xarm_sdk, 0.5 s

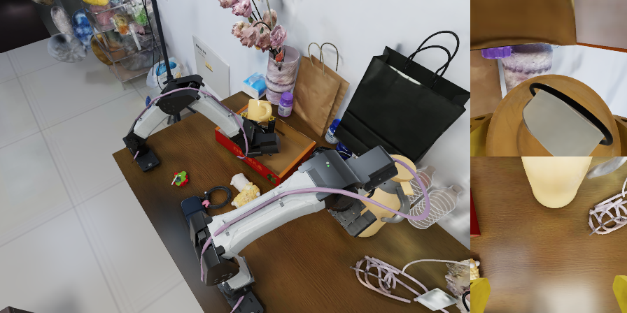R 275 -359 308, 45 1 -89, -3 -100 -2, 94. L 425 110 117, 74 67 -9, -67 74 -2, 82. Camera -99 -452 909, 35 47 -81, 80 -59 0
right.set_servo_cartesian([275.3, -359.4, 308.1, -178.5, -26.7, -2.6])
right.set_gripper_position(850)
left.set_servo_cartesian([425.3, 109.7, 117.0, -167.7, 84.6, -125.4])
left.set_gripper_position(742)

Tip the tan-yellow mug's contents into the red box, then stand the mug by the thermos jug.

right.set_servo_cartesian([275.2, -359.3, 308.1, -178.5, -26.7, -2.6])
left.set_servo_cartesian([425.2, 110.5, 120.0, -158.8, 86.1, -115.9])
left.set_gripper_position(610)
